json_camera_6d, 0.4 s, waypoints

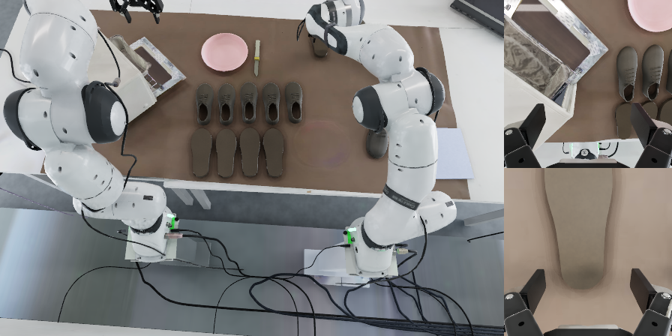R 303 -533 1268, 6 18 98, 100 -1 -5, 84. L -342 -463 964, 3 41 91, 100 5 -5, 88. Camera 1085, 0 -33 -94
{"right": {"position": [0.303, -0.533, 1.268], "rotation": [-0.001, -0.983, 0.181, 0.998, -0.012, -0.055], "gripper": 0.084}, "left": {"position": [-0.342, -0.463, 0.964], "rotation": [0.068, -0.913, 0.403, 0.997, 0.050, -0.055], "gripper": 0.088}}

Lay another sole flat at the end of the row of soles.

{"right": {"position": [0.298, -0.549, 1.278], "rotation": [-0.017, -0.979, 0.203, 1.000, -0.017, 0.001], "gripper": 0.085}, "left": {"position": [-0.342, -0.463, 0.964], "rotation": [0.068, -0.913, 0.403, 0.997, 0.050, -0.055], "gripper": 0.088}}
